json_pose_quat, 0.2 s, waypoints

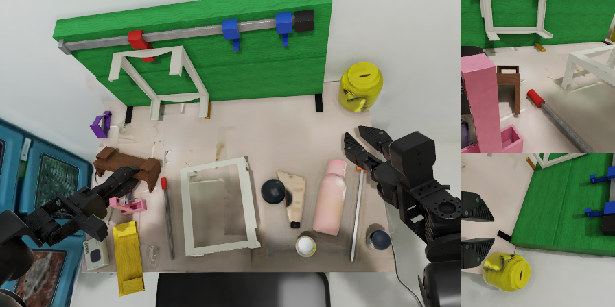R 398 -324 180, 75 35 -55, 42 -91 0, 24. L 369 243 46, 71 -46 -53, -53 15 -84, 16. Camera 150 -205 829, 32 21 -93, 3 -98 -21
{"right": {"position": [0.398, -0.324, 0.180], "rotation": [0.102, -0.860, -0.192, -0.461], "gripper": 0.024}, "left": {"position": [0.369, 0.243, 0.046], "rotation": [0.195, -0.478, 0.732, -0.445], "gripper": 0.016}}

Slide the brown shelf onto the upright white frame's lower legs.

{"right": {"position": [0.398, -0.306, 0.186], "rotation": [0.086, -0.846, -0.231, -0.473], "gripper": 0.026}, "left": {"position": [0.369, 0.244, 0.058], "gripper": 0.000}}
